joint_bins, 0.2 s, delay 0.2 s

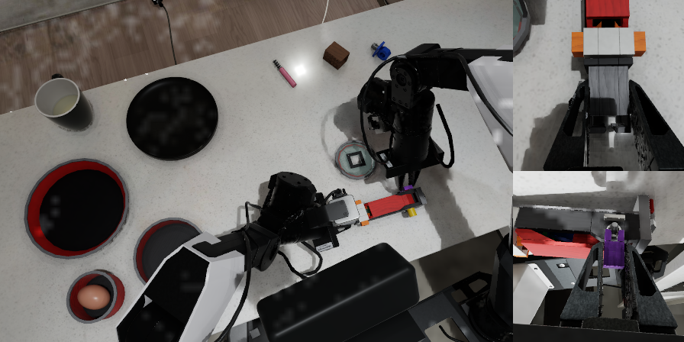R joints 9 112 -85 74 1 20, 244 -291 69, -50 -3 -86, -16 -98 12, 16. L joints -55 135 -82 -12 -23 43, 239 -162 23, -12 -81 -57, -99 16 -1, 28. Camera 186 51 718, 29 -13 -95, -41 -91 0

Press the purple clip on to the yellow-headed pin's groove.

128 129 129 126 128 128 0 128 128 128 128 128 128 0
